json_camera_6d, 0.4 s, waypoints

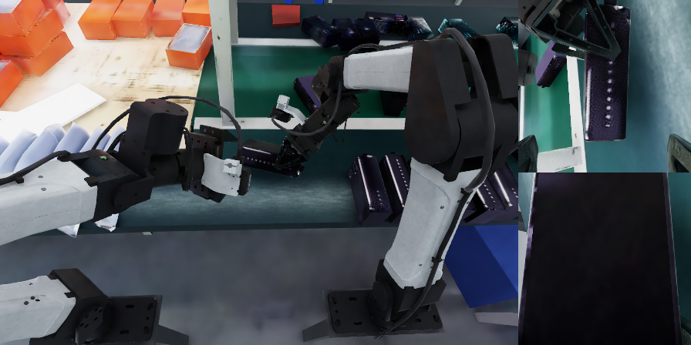R 57 -32 623, -65 61 46, 31 -34 89, 73. L -52 -23 529, 63 -10 77, -12 97 23, 84. Camera 563, 3 -57 -82
{"right": {"position": [0.057, -0.032, 0.623], "rotation": [-0.696, -0.717, -0.033, 0.308, -0.340, 0.888], "gripper": 0.073}, "left": {"position": [-0.052, -0.023, 0.529], "rotation": [0.768, 0.239, -0.594, -0.123, 0.966, 0.229], "gripper": 0.084}}

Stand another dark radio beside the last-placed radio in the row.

{"right": {"position": [0.043, -0.016, 0.584], "rotation": [-0.682, -0.726, -0.082, 0.198, -0.291, 0.936], "gripper": 0.031}, "left": {"position": [-0.040, -0.013, 0.522], "rotation": [0.706, 0.328, -0.628, -0.165, 0.938, 0.304], "gripper": 0.082}}
